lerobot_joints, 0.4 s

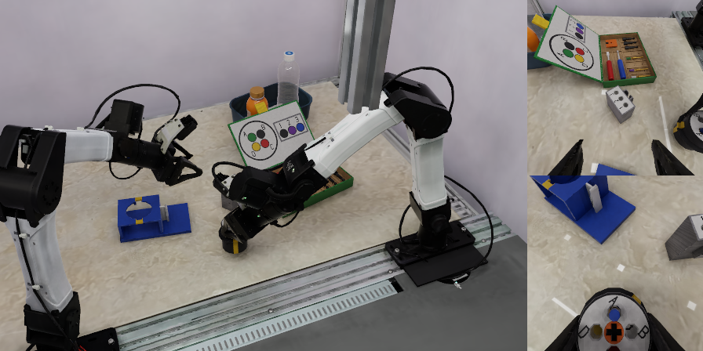R joints 80 104 63 -16 28 41, 156 9 71, 54 39 -74, 52 -85 -6, 56. L joints -34 98 64 -11 41 33, 299 59 151, 7 -84 -54, -100 -8 0, 59. Camera -643 245 909, 72 -27 -64, -36 -93 -1
{"right_j1.pos": 79.5, "right_j2.pos": 103.5, "right_j3.pos": 62.9, "right_j4.pos": -16.0, "right_j5.pos": 27.8, "right_j6.pos": 40.5, "right_grip.pos": 60, "left_j1.pos": -34.1, "left_j2.pos": 98.2, "left_j3.pos": 64.4, "left_j4.pos": -10.9, "left_j5.pos": 40.8, "left_j6.pos": 33.2, "left_grip.pos": 63}

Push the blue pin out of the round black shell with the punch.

{"right_j1.pos": 80.2, "right_j2.pos": 104.8, "right_j3.pos": 59.9, "right_j4.pos": -12.3, "right_j5.pos": 32.2, "right_j6.pos": 39.9, "right_grip.pos": 16, "left_j1.pos": -34.2, "left_j2.pos": 98.6, "left_j3.pos": 64.7, "left_j4.pos": -11.6, "left_j5.pos": 40.5, "left_j6.pos": 33.2, "left_grip.pos": 64}
